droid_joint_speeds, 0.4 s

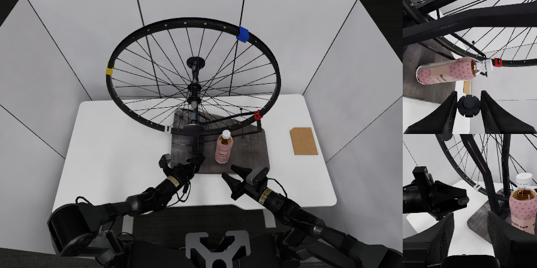R joints 42 55 -15 -11 -22 24, 214 -97 254, 68 71 -21, 66 -71 -26, 43. L joints -55 84 -32 -21 -34 -58, 277 5 223, 71 -65 -27, 2 -37 93, 28. Camera -81 11 1035, 50 -2 -87, -4 -100 0

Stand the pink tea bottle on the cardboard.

[0.26, 0.59, -0.17, 1.50, -0.39, -1.15, 0.42, 0.31, 0.04, 0.02, -0.34, -0.04, 1.59, 1.00]
